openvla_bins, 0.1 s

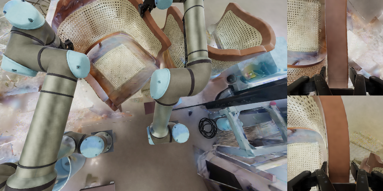R 12 -532 741, -24 2 97, 81 -55 21, 55. L -414 -201 605, -29 6 96, -66 71 -24, 54. Camera 1313, 7 -26 -96

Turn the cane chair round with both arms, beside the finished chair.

128 128 128 128 128 128 136 128 128 128 128 128 128 136
